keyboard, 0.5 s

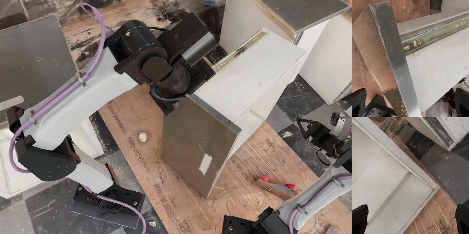R 452 809 456, -42 32 85, 72 69 9, 83. L 31 503 378, 31 87 39, 75 -48 46, 85. Camera 991, 0 86 52, 100 0 0

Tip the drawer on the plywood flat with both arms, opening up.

R> a31 r17 w73 i16 q14 l14 L> d81 f13 s59 k1 e4
